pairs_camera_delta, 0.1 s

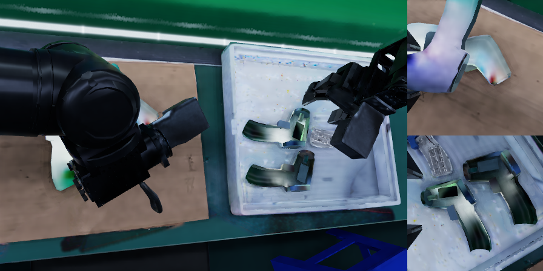R 220 -53 709, -30 19 94, -82 -55 -15, 55. L -167 20 597, -40 -6 92, 40 89 23, 47. Camera 697, 34 -20 -92

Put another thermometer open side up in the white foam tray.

R: position x=-1 y=-1 z=-2 rotation rx=-1.1 ry=-0.6 rz=+0.7 grip=-1 | L: position x=+3 y=-1 z=-6 rotation rx=+0.3 ry=+0.1 rz=+0.2 grip=-44
